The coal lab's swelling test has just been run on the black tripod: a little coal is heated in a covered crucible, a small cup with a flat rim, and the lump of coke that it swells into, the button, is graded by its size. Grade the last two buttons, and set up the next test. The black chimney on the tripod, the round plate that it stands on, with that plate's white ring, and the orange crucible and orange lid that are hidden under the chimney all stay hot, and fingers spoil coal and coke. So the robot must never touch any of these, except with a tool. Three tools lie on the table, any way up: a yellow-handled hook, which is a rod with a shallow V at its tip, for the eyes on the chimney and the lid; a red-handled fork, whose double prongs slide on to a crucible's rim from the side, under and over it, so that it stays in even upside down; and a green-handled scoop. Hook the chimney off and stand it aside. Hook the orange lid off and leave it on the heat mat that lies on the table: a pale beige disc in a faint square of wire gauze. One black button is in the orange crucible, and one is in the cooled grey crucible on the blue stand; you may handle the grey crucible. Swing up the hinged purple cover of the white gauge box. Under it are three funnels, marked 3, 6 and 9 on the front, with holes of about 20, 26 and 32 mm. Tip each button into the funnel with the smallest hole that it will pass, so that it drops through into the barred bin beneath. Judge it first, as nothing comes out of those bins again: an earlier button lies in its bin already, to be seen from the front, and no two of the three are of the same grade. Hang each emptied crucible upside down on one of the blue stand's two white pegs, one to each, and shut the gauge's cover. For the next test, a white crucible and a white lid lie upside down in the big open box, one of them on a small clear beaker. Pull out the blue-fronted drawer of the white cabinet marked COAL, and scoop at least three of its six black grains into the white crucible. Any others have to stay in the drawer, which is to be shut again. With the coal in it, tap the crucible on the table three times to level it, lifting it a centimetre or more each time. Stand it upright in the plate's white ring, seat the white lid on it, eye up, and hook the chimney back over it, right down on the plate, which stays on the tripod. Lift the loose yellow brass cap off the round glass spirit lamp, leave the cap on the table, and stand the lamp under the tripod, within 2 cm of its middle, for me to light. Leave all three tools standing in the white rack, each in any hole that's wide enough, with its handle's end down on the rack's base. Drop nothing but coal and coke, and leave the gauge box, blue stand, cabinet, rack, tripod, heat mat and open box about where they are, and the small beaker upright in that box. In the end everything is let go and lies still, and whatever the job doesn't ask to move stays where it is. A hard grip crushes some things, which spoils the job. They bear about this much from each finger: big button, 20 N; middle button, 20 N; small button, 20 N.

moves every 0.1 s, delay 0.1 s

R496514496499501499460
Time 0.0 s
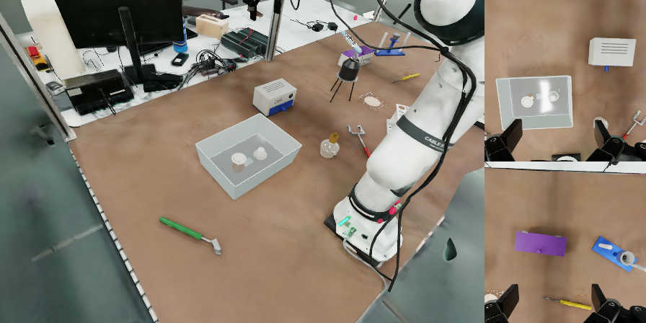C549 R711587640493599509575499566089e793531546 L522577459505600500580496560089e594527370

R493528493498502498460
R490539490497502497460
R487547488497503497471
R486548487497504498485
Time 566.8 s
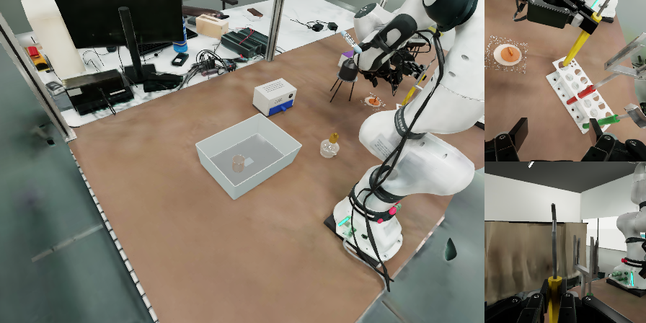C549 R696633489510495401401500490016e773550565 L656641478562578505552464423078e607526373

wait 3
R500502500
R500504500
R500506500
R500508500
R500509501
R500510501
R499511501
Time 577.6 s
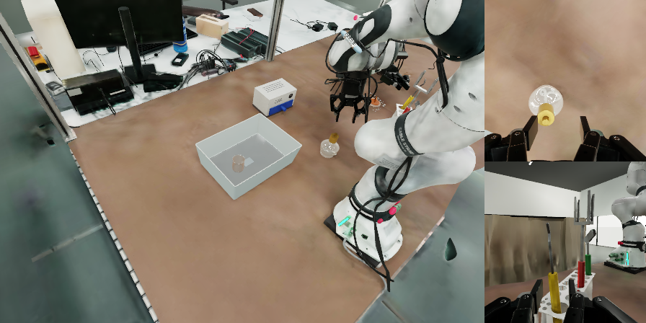C549 R695656505510495401400499490035e771570580 L609657440511598485596485477056e597525351

L486499490499500510500
L487499490499500510500
L487499491500500510500
L487499491500500510500
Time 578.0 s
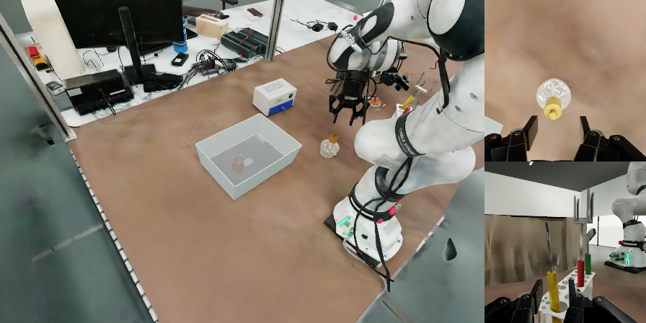C549 R695656504511495401401499489035e770571580 L606658438503598483597493477056e598525350

L490498493500499508500
L492497494501499506500
L494496496501499505500
L494496497501500504500
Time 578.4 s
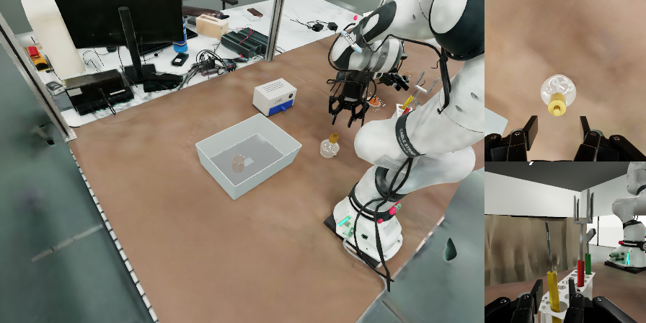C549 R695656504511495401401499489035e770571580 L605658437499598482597496477056e598525350

L494495497501500504500
L494496498501500504500
L494495498501500504500
L494496498501500504500
L494496498501500504500
L494496498501500504500
L495496498501500504500
L495496498501500504500
L496496498
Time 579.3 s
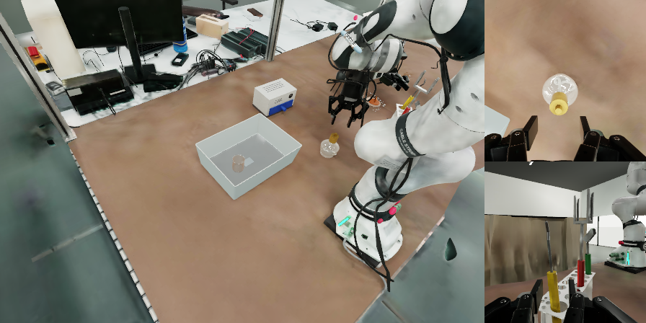C549 R695656504511495401401499489035e770571580 L604658437498598482597498476056e598525350

L497496498
L497497498
L497497498
L497497498
L497497498
L497497498
L498498498
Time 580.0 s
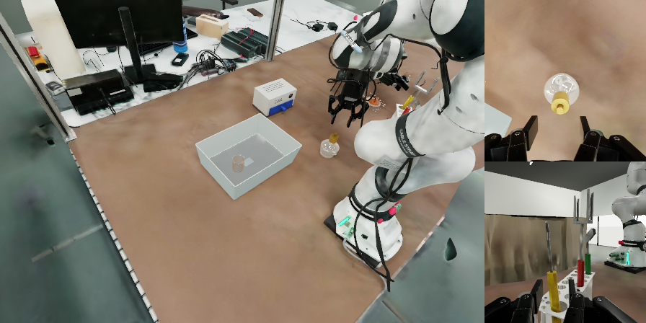C549 R695656504511495401401499489035e770571580 L603658437497598482597499476056e598525349

L500498498
L500499499
hold
hold
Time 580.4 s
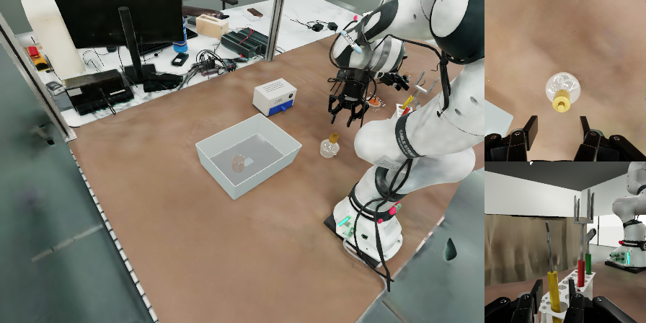C549 R695656504511495401401499489035e770571580 L603657436496598483597500477056e598525348

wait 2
L500512499
L500524498
L500533499
L499538501
L497533503
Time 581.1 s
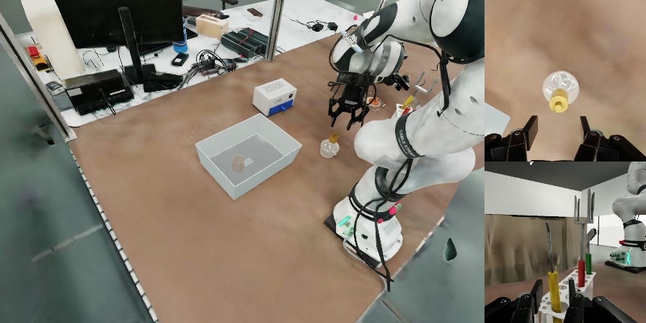C549 R695656504511495401401500489035e770571580 L604662434496599483597500476056e598525349

L496530505
L495527506
L495522507
L496521506
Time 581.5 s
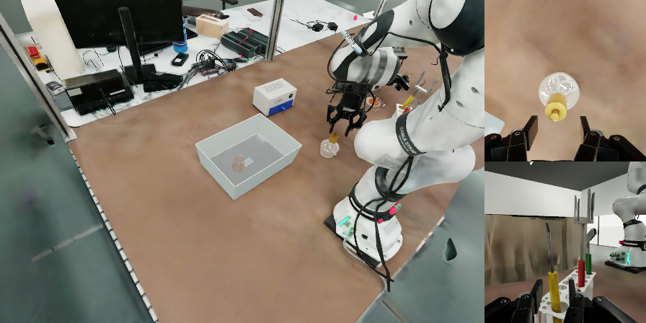C549 R695656504511495401401500489035e770571580 L604667434495598483597500476056e599524354

L496520505
L497520505
L497520504
L497520504
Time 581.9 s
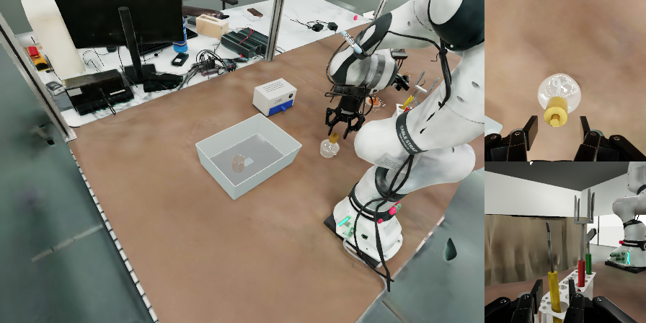C549 R695656504511495401401500489035e770571580 L604670433495598483597501476056e600524357

L497520504
L497518505
L497515505
L497512506
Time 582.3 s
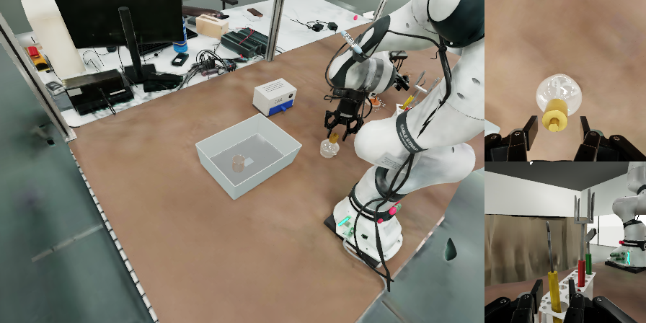C549 R695656504511495401401500489035e770571580 L603673433495598483597501476056e601524359

L498511506
L498510506
L498510506
L498510506
L498510506
L498510506
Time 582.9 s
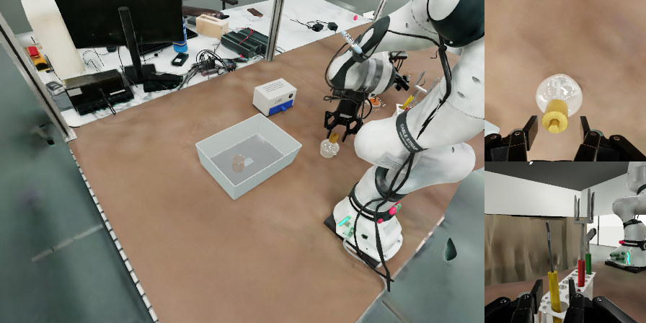C549 R695656504511495401401500489035e770571580 L603673433495598483597501476056e601524360

L498509505
L500507504
L502503503
L503500504
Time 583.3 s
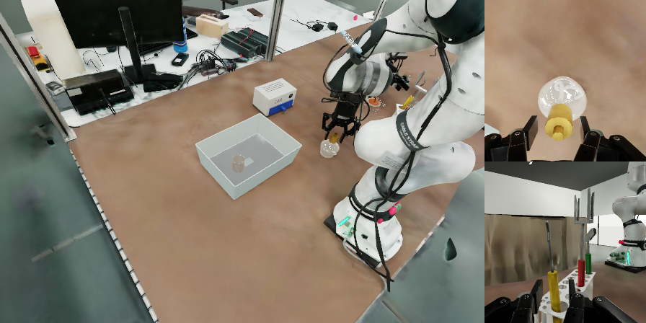C549 R695656504511495401401500489035e770571580 L602676433494598483597502477056e602524362

L503498504
L503498505
L503498504
L503498504
L503498504
L503498504
L503498504
L502498504
L501499503
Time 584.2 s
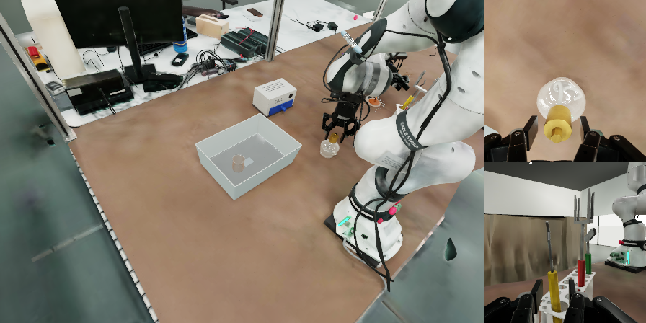C549 R695656504511495401401500489035e770571580 L602676434495598483597501477056e602524363

hold
hold
hold
hold
L500500499499500500460
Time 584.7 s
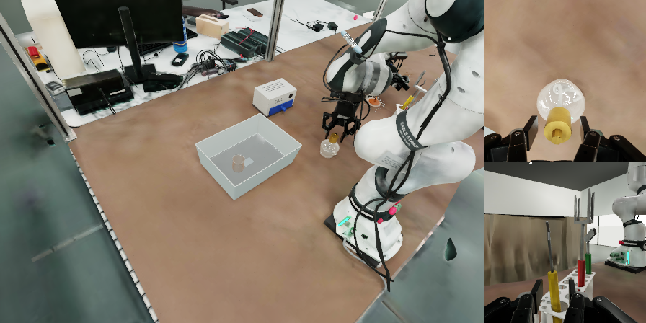C549 R695656504511495401401499489035e770571580 L603676434496599483597500477056e602525363

L500500499500500500460
L500499499500500500460
L500499499500500500461
L500499499500500500469
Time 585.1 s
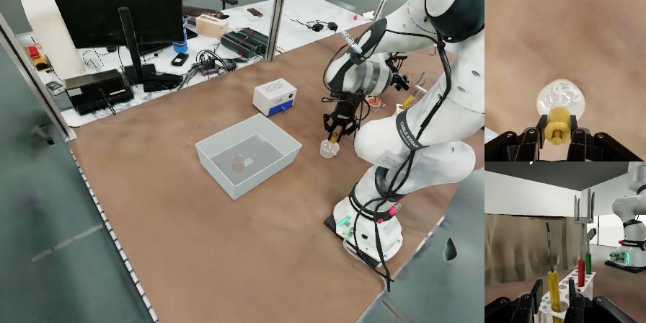C549 R695656504511495401401499489035e770571580 L603676435496598483597500477032e602525363

L500499499500500500469
L500499499500500500469
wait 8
L500496499
L500493499
L500488499
L500483499
L500477500
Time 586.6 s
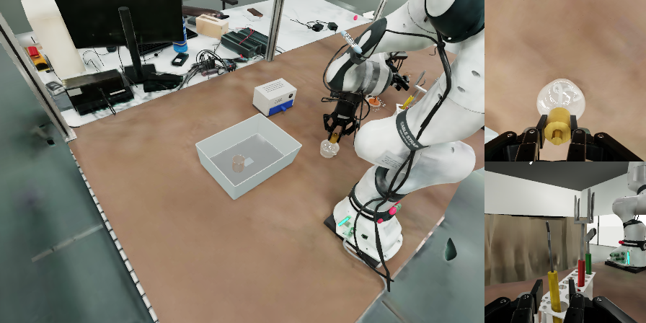C549 R695656504511495401401499489035e770571580 L603675434495598483597500477032e602524363

L501473500
L500471500
L500470499
L490471502501504500490
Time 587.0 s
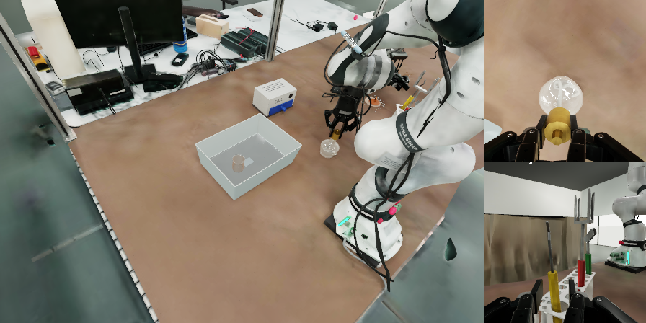C549 R695656504511495401401499489035e770571580 L603670435496598482597499477032e600524359

L480472506501507501490
L467484510501507501490
L456497513501505502490
L450508514501503502490
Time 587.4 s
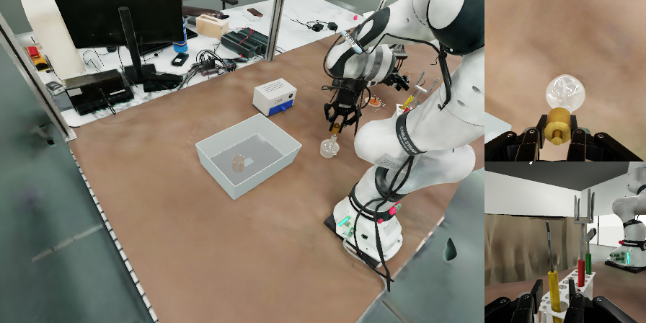C549 R695656504511495401401499489035e770571580 L600665437497598483596498473032e599524355

L457512512500503503490
L457520515500496504490
L457526517500490505490
L458527518500487504490
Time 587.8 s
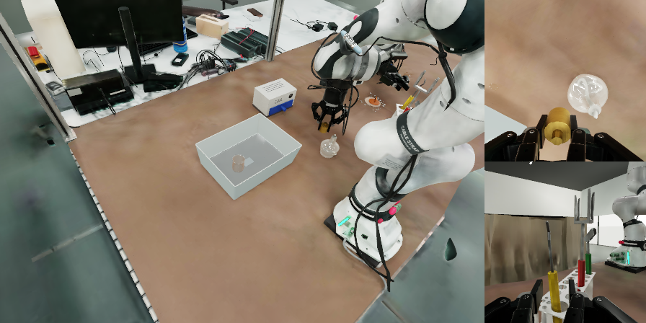C549 R695656504511495401401499489035e770571580 L589667439499599483596497474032e598525359

L459532518499481503490
L462536518499477503490
L469541516499480503490
L475543513499485503490
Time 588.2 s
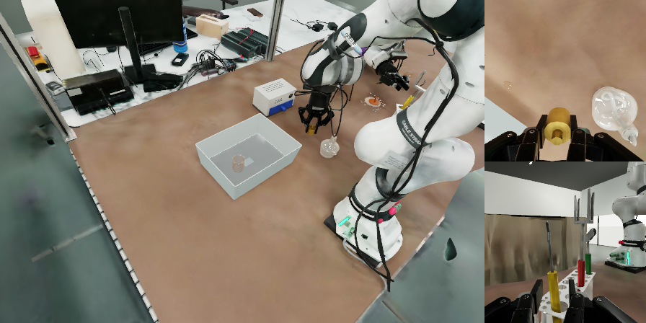C549 R695656504511495401401499489035e770571580 L579674443501599483600497491032e600526371

L483537509499491503490
L488533506499495503490
L492527506
L496523506
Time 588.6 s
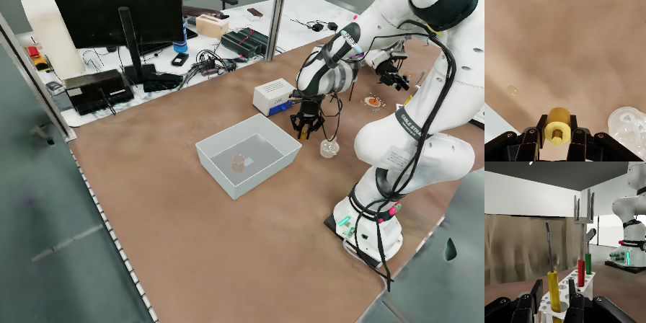C549 R695656504511495401401499489035e770571580 L575684444501598482600499502032e604529384

L498521505
L498515505
L498514504
L497513504
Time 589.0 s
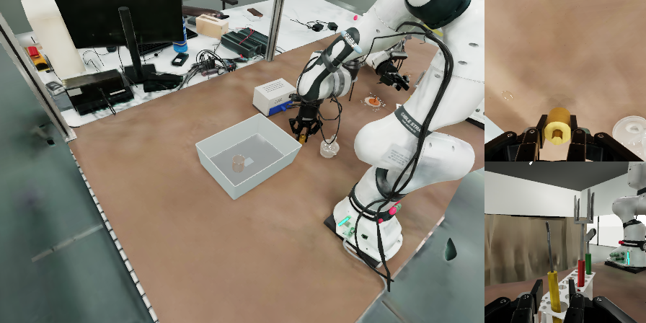C549 R695656504511495401401499489035e770571580 L575689444500598481600500502032e605532390

L498513504
L497514503
L497515503
L497514503
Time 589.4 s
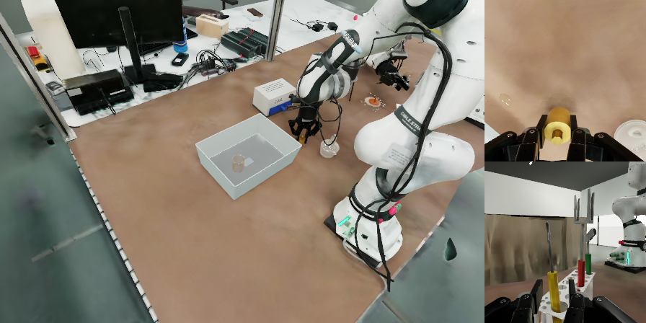C549 R695656504511495401401499489035e770571580 L575691445500598481600500503032e606532392

L498512503
L498509503
L498507503
L498506503
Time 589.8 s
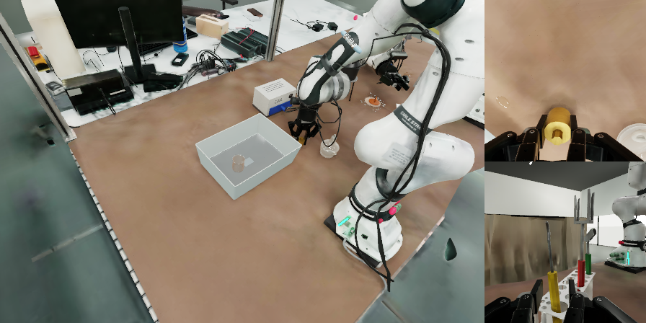C549 R695656504511495401401499489035e770571580 L575693444500598481600500502032e606533393

L498505503
L498506503
L498505502
L499505502
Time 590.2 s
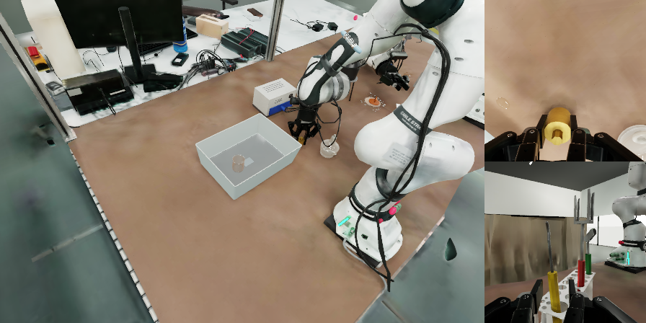C549 R695656504511495401401499489035e770571580 L574693445500598482600500502032e606534394

L499504502
L499504502
L499504502
L499504502
L499504502
L499504501
L499503501
hold
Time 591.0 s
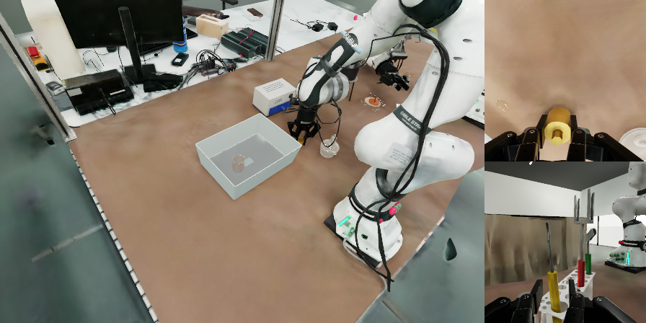C549 R695656504511495401401499489035e770571580 L574694445500598482600500502032e606534395

hold
hold
hold
hold
L500499499501500499523
